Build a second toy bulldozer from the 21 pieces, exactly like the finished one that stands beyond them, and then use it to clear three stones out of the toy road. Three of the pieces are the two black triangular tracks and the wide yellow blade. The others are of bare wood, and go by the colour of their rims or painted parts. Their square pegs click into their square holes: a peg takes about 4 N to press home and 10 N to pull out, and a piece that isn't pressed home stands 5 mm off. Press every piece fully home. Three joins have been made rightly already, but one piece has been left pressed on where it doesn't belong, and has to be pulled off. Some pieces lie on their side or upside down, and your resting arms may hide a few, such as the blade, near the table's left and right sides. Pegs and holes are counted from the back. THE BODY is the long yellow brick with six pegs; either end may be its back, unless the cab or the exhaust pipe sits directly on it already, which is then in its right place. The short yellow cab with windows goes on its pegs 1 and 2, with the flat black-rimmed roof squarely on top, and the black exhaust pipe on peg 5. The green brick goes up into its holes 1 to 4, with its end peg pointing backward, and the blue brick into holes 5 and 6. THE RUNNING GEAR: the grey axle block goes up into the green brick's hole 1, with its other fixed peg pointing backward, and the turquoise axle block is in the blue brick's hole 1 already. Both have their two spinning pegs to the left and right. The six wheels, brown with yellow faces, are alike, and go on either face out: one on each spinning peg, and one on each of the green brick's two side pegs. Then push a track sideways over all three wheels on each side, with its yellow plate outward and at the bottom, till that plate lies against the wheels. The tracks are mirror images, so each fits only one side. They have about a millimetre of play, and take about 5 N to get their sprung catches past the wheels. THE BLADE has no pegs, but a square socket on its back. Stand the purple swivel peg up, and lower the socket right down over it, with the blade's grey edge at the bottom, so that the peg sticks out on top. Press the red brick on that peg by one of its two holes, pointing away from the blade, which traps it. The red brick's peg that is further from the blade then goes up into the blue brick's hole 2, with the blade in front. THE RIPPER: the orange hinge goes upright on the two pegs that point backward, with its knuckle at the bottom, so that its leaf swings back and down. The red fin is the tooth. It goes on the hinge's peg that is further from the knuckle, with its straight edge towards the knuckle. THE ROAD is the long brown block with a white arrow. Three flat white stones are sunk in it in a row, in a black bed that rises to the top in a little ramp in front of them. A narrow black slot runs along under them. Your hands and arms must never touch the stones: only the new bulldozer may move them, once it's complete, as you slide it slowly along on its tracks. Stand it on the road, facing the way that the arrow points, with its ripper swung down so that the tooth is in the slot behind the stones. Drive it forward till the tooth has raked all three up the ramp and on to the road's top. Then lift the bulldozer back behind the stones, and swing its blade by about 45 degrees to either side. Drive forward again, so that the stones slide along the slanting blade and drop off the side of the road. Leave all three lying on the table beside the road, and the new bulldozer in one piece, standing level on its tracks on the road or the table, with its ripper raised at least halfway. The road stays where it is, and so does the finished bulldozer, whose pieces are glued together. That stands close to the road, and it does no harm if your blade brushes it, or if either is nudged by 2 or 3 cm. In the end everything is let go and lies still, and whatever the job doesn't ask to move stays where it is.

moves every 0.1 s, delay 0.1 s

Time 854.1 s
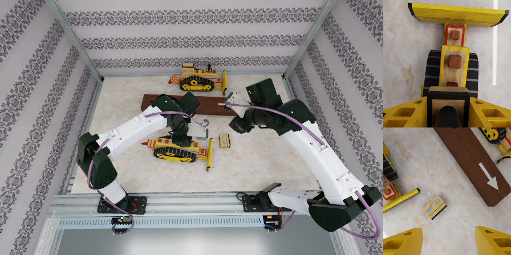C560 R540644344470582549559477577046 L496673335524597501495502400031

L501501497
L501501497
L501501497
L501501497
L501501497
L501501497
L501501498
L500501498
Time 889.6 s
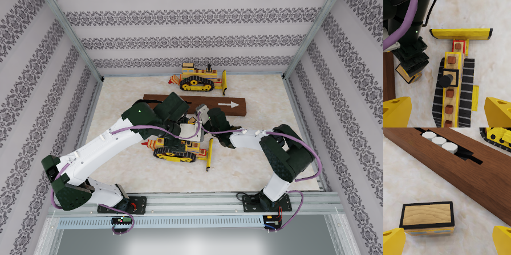C560 R507692372449558564578499563077 L495651331540589522495526403065

R527470507492506495500 L504488529495482498500
R530466504492507495500 L498495527493482501500
R533466499490507494500 L494498524492481503500
R531469498491506495500 L494496523493483502500
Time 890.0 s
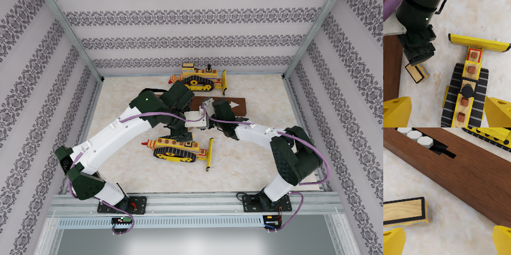C560 R515687375457565562582499557077 L498650339538590523508521403065

R536465495491507495500 L492499524492482503500
R538465490490507495500 L490502524492481504500
R535465488491507495500 L490502523492482504500
R536462485491507495500 L489505523492482504500
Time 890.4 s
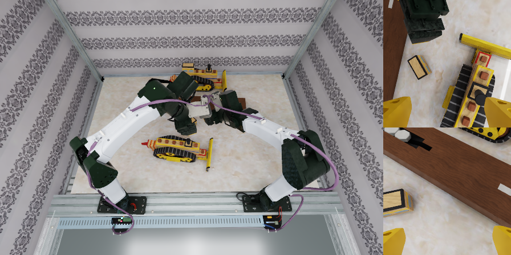C560 R526680376467574559587500550077 L499652347533592520524513404065

R538463480490507495500 L488505523492482505500
R539464478490508495500 L488505523493482505500
R540463474490508495500 L488512526493480505500
R539464470490508495500 L486520528492478505500
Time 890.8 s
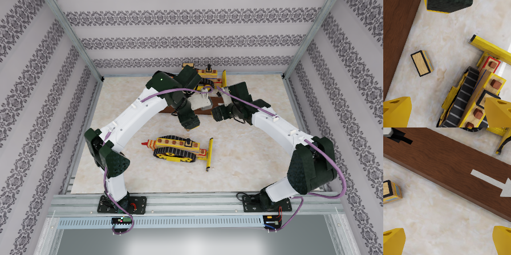C560 R535673374474579555590500544077 L499655354529594518535507407065

R531469472491506496500 L485518525493481505500
R526473474493505497500 L487523524496483504500
R522476475494504498500 L489527522498485503500
R521477476494504498500 L491531522499486502500
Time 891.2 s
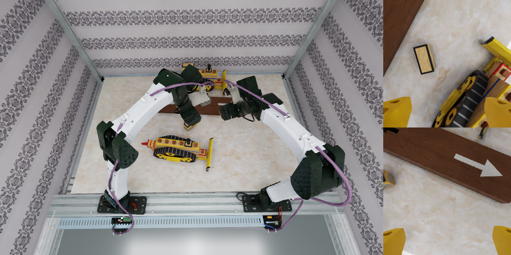C560 R543668369480585549592500538077 L498663360523596514549501413065

R516476481497503499500 L492538526500486501500
R510478486 L492542529502486501500
R506481488 L493542528503487500500
R505482490 L494540527504488500500
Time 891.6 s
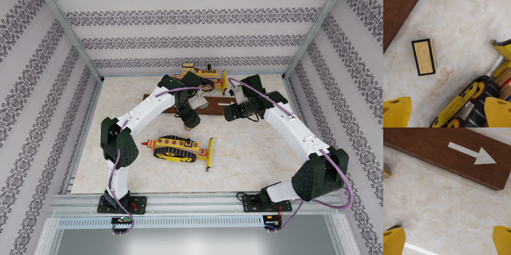C560 R547666367482587546593500536077 L496675363520597511557498418065

R505481491 L495536526504489499500
R505481492 L495531525504490499500
R505481492 L494526523504491500500
R504482493 L494516519504492500500
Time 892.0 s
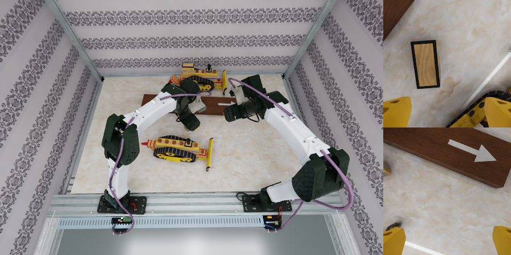C560 R547665366482587546593500536077 L495688366520597512563497422065

R504486494 L495514517504494501500
R503488495 L496513515504495501500
R503488495 L495514515503495502500
R503488496 L494515513502495502500
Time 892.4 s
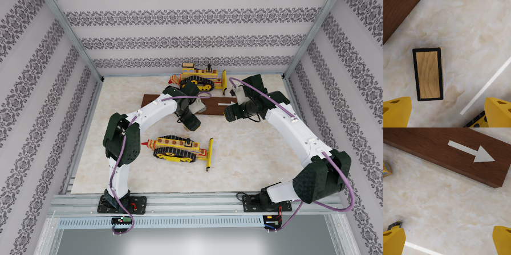C560 R547665365482587546593500536077 L496690368521597514564497423065

R503488496 L494514512502496502500
R503488496 L494513512502496502500
R503488496 L494513512502496502500
R503488496 L494513512502496502500
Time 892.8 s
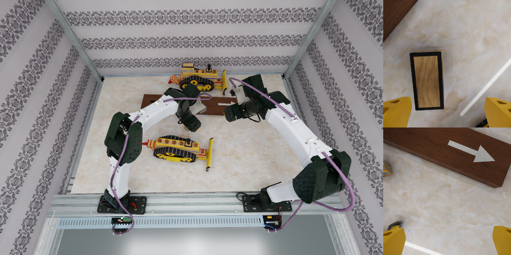C560 R547665365482587546593500536077 L497693369522597514564497424065

R503489496 L493510511502496503500
R502492497 L492507510502496503500
R501497498 L492505509502496503500
L492504509502496502500
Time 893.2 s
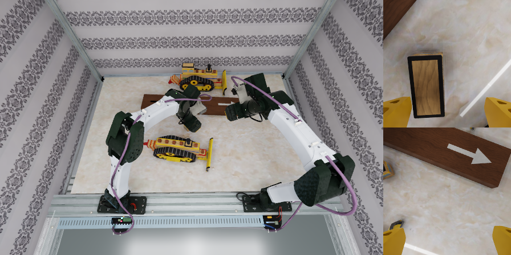C560 R548661364482586547593500536077 L497695369522597514564497424065

L492504509502496502500
L492504509502496502500
L492503509502496503500
L492503509502496503500
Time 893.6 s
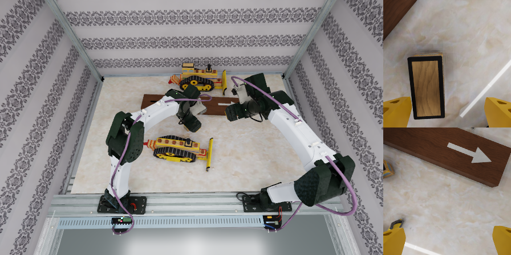C560 R548661364482586547593500536077 L497696369522597515564497424065

L492503509502496503500
L492503509502496502500
L492503508502496502500
L492503508502496502500
L492503508502496503500
L492502509502496503500
L492502509502496502500
L492502509502496502500
L492502509502496502500
L492502509502496503500
L492502509502496503500
L492502509502496503500
L492502509502496502500
L492502509502496502500
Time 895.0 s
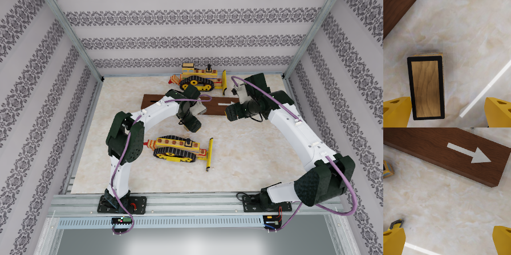C560 R548661364482586547593500536077 L497696369521597515565497424065

L493501508502497502500
L494501508502497502500
L494501507501497502500
L494501507501497501500
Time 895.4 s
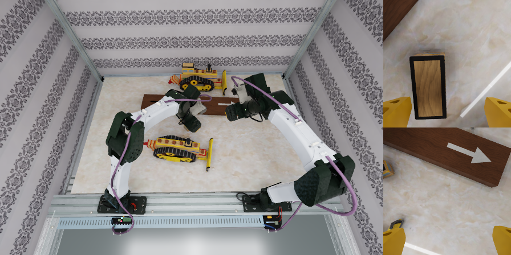C560 R548661364482586547593500536077 L497696369521597515565498424065

L494501507501497501500
L490510513502496503500
L486518519503495504500
L486519519503495504500
L489521517503496504500
L494520513503497503500
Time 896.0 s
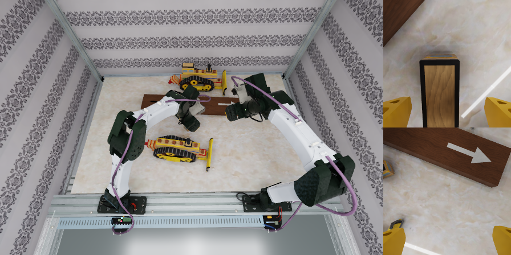C560 R548661364482586547593500536077 L494701372518597516567500426065

L497518511503498502500
L497518509502498501500
L498515508
L499513507
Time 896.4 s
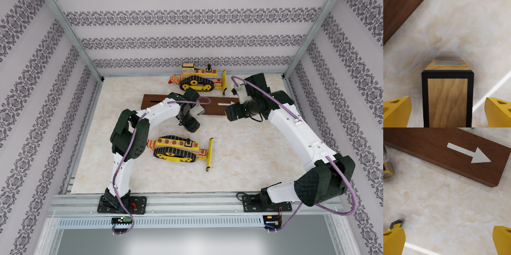C560 R548661364482586547593500536077 L495705374518597517568501426065

L499513507
L499512506
L498510505
L498507504
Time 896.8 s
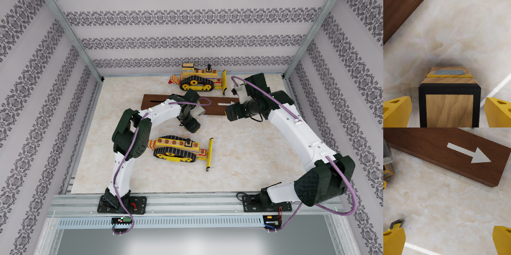C560 R548661364482586547593500536077 L495708375518597518568501426065

L499504502500499501500
L500503500
L500503500
L498503501
L497503502
L497503502
L497503502
L497503502
L497503502
L498503501
L498502501
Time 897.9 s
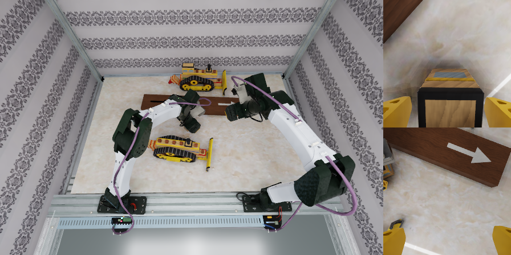C560 R548661364482586547593500536077 L495708375518597518568501427065

hold
L499500501500500500460
L499500501500500500460
L500500501500500500460
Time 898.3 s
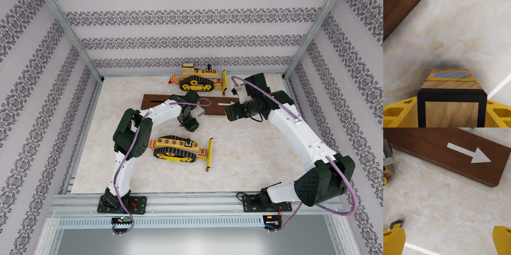C560 R548661364482586547593500536077 L495709375518597518568501427031

L500500500500500500469
L500500500500500500470
L500500501500500500470
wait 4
L500492500
L500484500
L499468499500501500490
L498451499501502500490
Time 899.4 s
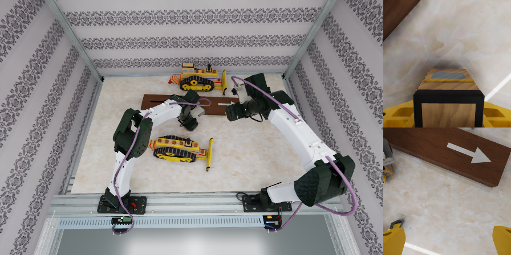C560 R548661364482586547593500536077 L495708375517597517568501427031

L491436492501508501490
L483425483500513502490
L474420473500520503490
L478432478501516501490
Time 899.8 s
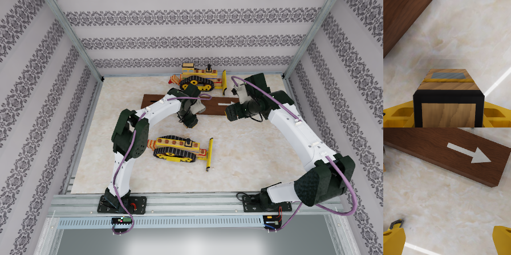C560 R548661364482586547593500536077 L494695373515598515562502422031

L474436474500519500490
L472445468499522500490
L468446461498526500490
L467445456498528499490
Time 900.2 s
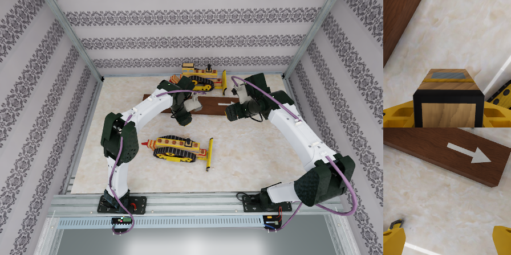C560 R548661364482586547593500536077 L487682367515598512547504412031

L466449451497529499490
L467458448496529499490
L468465447495528499490
L475473456496522499490
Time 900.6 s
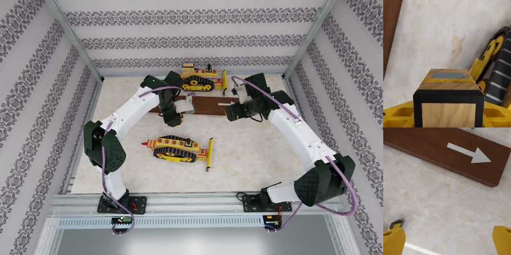C560 R548661364482586547593500536077 L479671358517598509527504404031

L476478455496523498490
L476483454497523497490
L478485458496520497490
L481489462497518496490
